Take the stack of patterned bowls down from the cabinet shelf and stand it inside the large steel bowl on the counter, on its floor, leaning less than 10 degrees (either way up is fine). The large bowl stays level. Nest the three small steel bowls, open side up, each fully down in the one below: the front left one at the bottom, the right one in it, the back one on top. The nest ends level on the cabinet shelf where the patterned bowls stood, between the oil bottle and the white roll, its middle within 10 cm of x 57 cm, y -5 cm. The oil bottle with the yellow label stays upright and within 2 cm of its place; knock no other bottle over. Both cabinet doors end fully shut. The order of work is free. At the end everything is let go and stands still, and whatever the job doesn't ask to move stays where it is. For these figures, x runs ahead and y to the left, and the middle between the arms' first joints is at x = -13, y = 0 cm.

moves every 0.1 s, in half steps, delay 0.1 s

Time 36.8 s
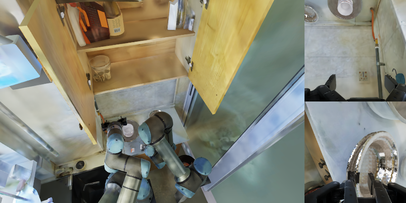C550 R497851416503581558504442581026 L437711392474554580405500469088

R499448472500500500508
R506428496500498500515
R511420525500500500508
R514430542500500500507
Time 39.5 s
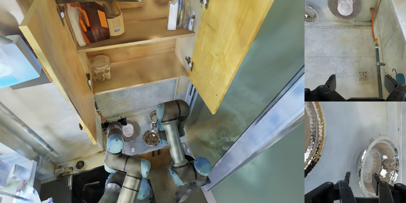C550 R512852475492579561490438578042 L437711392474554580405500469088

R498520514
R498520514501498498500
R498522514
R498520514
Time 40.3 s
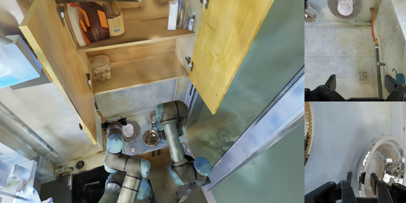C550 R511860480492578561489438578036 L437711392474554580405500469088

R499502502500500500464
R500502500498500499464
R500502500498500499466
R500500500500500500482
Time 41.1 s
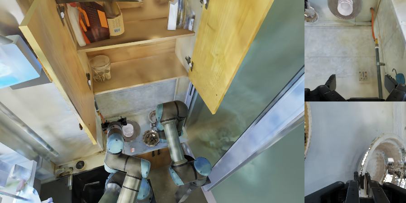C550 R511860480492579561489439578013 L437711392474554580405500469088

R497420489
R495400475
R488394448
R485402430
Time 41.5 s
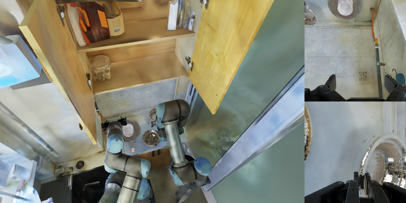C550 R511844476492579561489438578013 L437711392474554580405500469088

R484426434
R489444450
R493472477
R497486491
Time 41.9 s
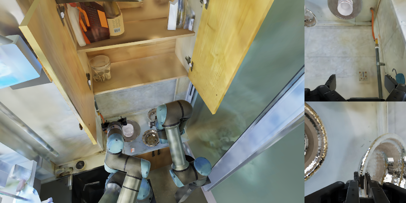C550 R508833465492579561489438578013 L437711392474554580405500469088

hold
hold
R486502472497500501490
R460512397489500501490
R440522304479500500490
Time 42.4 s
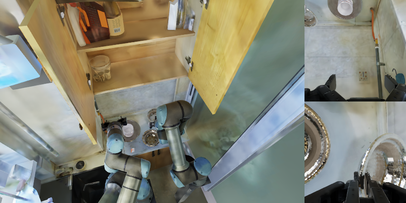C550 R506834459491580559489440579013 L437711392474554580405500469088

R444522251475500498490
R468518261480500496490
R491510333487500496490
R501504420495500496490
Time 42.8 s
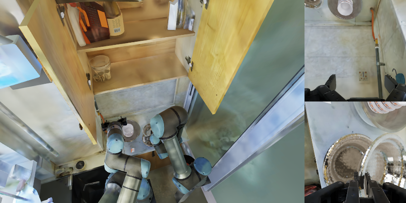C550 R498837417493587548488451586013 L437711392474554580405500469088

R502500482
hold
hold
hold
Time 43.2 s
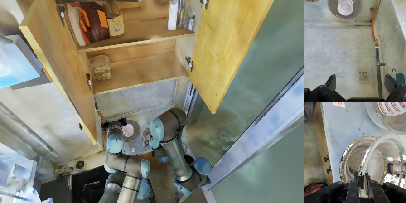C550 R498837415494588548488452587013 L437711392474554580405500469088

R500506500
R500510500
R500520500
R500528500
R499534502499502502490
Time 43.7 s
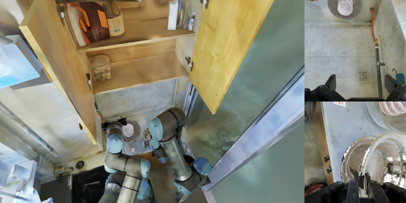C550 R498840415494588548488452587013 L437711392474554580405500469088

R499532502
R501532503
R502532501
R502532501
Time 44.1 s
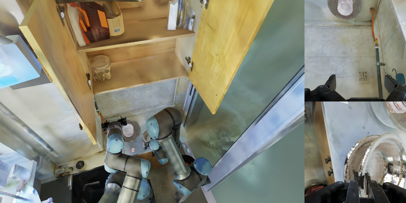C550 R499846415493588548489452587013 L437711392474554580405500469088

R499532502
R499526502
R499520502
R499506504500500500514
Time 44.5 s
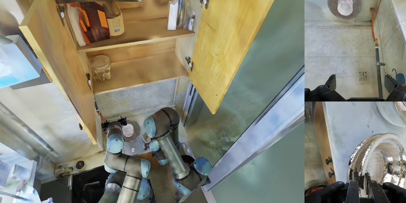C550 R499851416493588548489452587013 L437711392474554580405500469088

R500500506500500500513
R500496506500500500513
R499498504
R499490496
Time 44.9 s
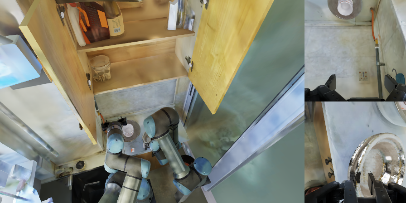C550 R499851416494588548489452587026 L437711392474554580405500469088

R501480490
R504456474500500500514
R505440464500500500514
R508426435500500500522
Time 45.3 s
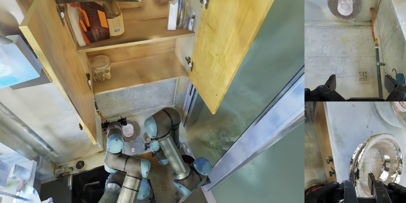C550 R499845412493588548489452587040 L437711392474554580405500469088

R510424417500500500510
R512424399500500500509
R512426397
R513428395
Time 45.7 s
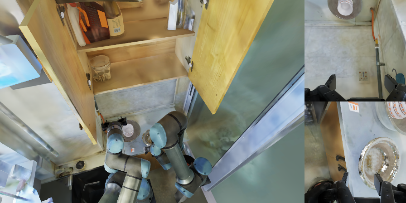C550 R501831395494588548489452587049 L437711392474554580405500469088

R515428396
R511442415
R508454435
R504478468
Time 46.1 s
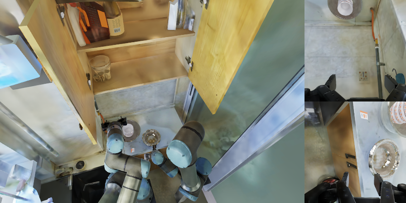C550 R503820379494588548489452587049 L437711392474554580405500469088

R502490486
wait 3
R499500504
R489500513504500501500
R477502526508498502500
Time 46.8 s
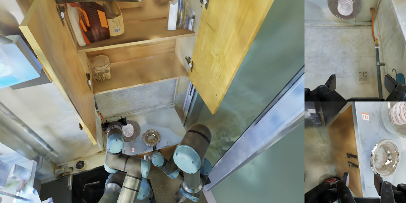C550 R503819378493587548489451587049 L437711392474554580405500469088

R466504539511496504500
R457506549513494504500
R451510560518494504500
R447514567522496505500
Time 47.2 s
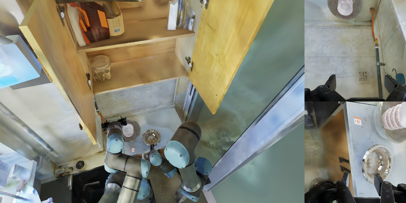C550 R496820387489583555488444582049 L437711392474554580405500469088

R447522571523496506500
R450528570525496506500
R457536568526494504500
R464542564528496505500
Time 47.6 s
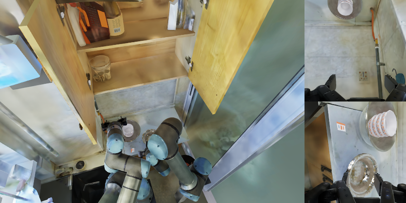C550 R486824400485572568488431571049 L437711392474554580405500469088

R475548559528496505500
R486552550528500505500
R500556540527500502500
R511560531527502502500
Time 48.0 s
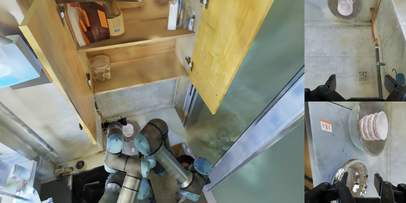C550 R483833410482558579490419557049 L437711392474554580405500469088

R525562521527500502500
R536560512524502504500
R546558502522504503500
R547552496520504502500
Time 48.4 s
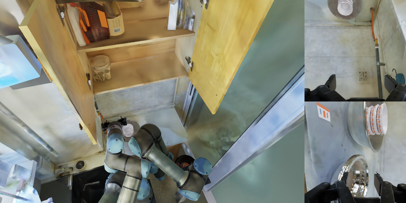C550 R488844412482545588492410544049 L437711392474554580405500469088

R549546491518504502500
R548540488516504501500
R544532489512504502500
R533524490508502501500
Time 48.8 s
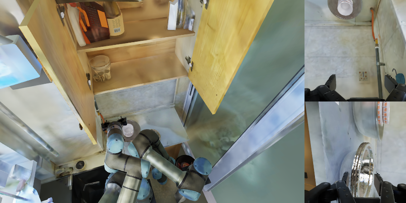C550 R497852410484534592494406534049 L437711392474554580405500469088

R520514492
R509508497
hold
hold
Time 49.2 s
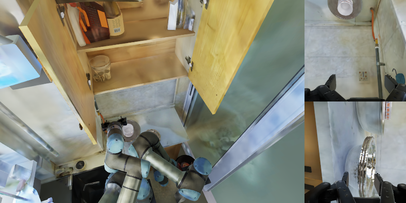C550 R500854409484533593494406533049 L437711392474554580405500469088

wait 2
R499502504
R499502508
R496504518
R497506522
R496508526502500501496
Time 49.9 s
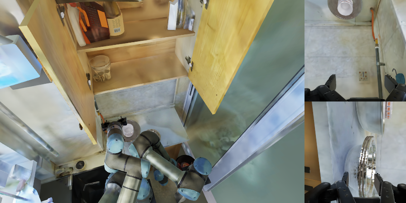C550 R499854412484533593494406532049 L437711392474554580405500469088

R496508526
R496508524502500501494
R497508522
R498506514
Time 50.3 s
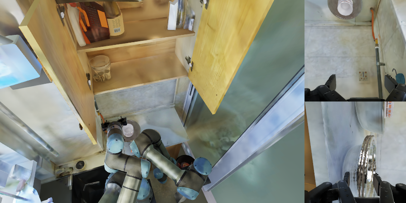C550 R499856416484532593495405531044 L437711392474554580405500469088

R498502506
R500502500500500500460
R500502500500500500460
R500500500500500500460
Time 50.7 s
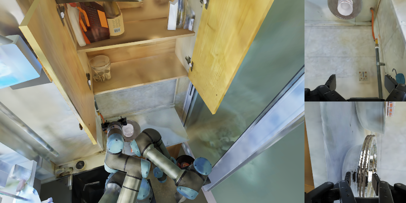C550 R499856417484532593495405531026 L437711392474554580405500469088

R500500500500500500474
R500498500500500500483
R499498502500500500483
R499498502500500500483
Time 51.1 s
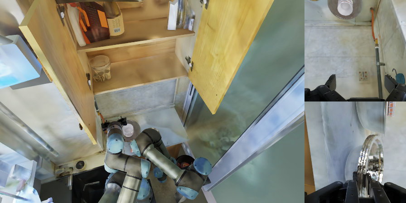C550 R499856417484532593495405532017 L437711392474554580405500469088

R499500502
R500490500
R500480500
R500458500
R500444500
R498446499
R498460499
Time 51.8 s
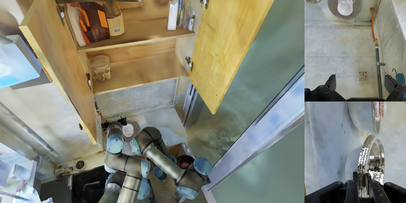C550 R499847417484532593495405532016 L437711392474554580405500469088

R500482500
R500492500
hold
hold
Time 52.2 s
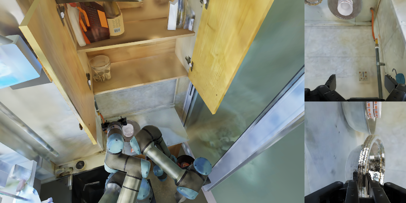C550 R499845417484532593495405532016 L437711392474554580405500469088

R501492503
R500482506
R502462513
R503446518498502499490
R505422525
R503408530498504499490
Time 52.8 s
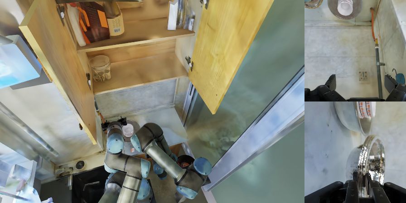C550 R499835420485533593495406532016 L437711392474554580405500469088

R503390537
R504382539498504499490
R506374540
R506374540497504501490
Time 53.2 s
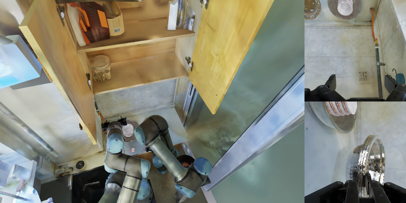C550 R500814427487534593495406534016 L437711392474554580405500469088

R507374538
R507374536497504501490
R515376526
R518376516
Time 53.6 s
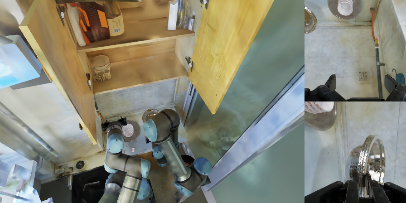C550 R501791434489535593496406535016 L437711392474554580405500469088

R527378502
R529378495498502499490
R538380481
R540380473500500500490
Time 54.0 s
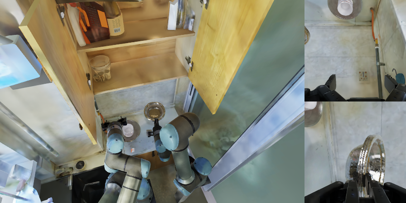C550 R507769433490536593496407536016 L437711392474554580405500469088

R545382466
R545382464
R548380463500498500490
R548380463
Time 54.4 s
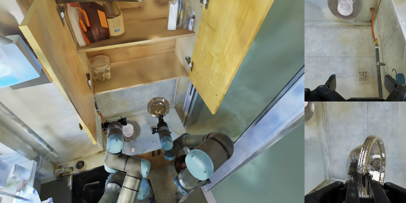C550 R515747426489536593496407536016 L437711392474554580405500469088

R547380465
R545380464502498501490
R545380464
R546382462500496500490
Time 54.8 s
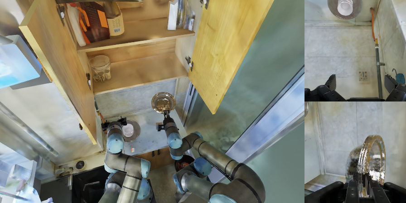C550 R524725420487536593495407535016 L437711392474554580405500469088

R545380464
R547380465
R540378469
R535378471
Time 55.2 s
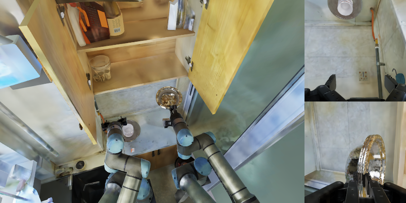C550 R532703413486536592495407536016 L437711392474554580405500469088

R523376480502498501490
R517376487
R506374496
R496372499
